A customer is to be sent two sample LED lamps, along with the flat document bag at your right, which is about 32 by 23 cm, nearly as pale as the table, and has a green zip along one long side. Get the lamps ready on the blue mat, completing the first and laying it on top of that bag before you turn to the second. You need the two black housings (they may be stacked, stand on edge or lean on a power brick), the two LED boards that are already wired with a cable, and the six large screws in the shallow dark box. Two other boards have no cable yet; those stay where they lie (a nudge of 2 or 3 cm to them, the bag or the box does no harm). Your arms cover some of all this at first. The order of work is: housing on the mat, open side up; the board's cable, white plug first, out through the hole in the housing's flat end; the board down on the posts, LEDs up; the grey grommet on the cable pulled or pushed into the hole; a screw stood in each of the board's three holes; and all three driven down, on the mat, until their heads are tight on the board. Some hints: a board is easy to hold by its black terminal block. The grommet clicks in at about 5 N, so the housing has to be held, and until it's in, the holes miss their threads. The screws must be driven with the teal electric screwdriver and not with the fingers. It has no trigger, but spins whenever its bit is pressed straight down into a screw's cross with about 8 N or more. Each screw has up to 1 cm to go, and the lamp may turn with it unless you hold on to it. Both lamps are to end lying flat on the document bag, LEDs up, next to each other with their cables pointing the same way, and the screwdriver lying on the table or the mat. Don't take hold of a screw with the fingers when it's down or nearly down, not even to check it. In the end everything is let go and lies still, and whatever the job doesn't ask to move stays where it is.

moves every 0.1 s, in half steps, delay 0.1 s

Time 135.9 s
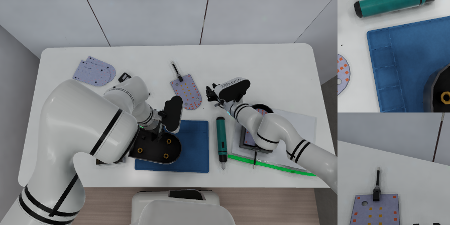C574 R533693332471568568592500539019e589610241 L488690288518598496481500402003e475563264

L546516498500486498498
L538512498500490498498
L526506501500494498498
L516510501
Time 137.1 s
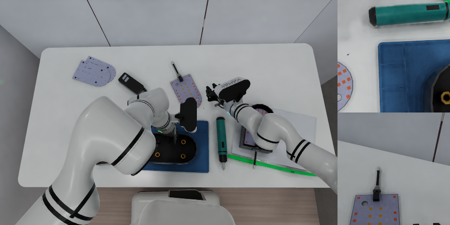C574 R533693332471568568592500539019e589610241 L499699287520598498494499400003e479572261

L502498506
L502498504
hold
hold
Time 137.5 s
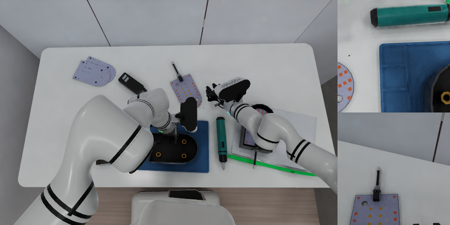C574 R533693332471568568592500539019e589610241 L499699288520598498494500400003e478572262

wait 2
L500504504
L502510504504500502498
L500510500
L502510496
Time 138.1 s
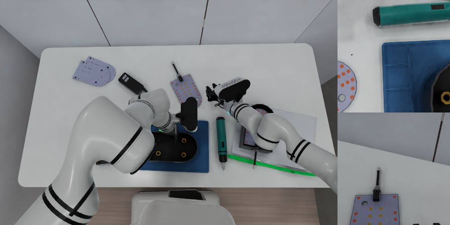C574 R533693332471568568592500539019e589610241 L499700289519598500494501400003e479573262

L502510498
L500510498
L498508498
L498508500e488504509
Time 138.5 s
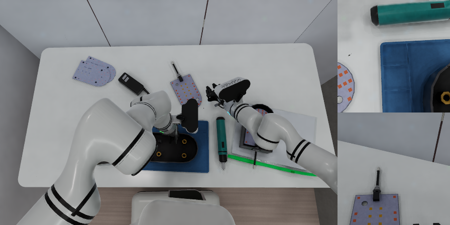C574 R533693332471568568592500539019e589610241 L499701288519598500494501400003e479574261

L500508500e488504509
L502506502
L502506502
L500500500
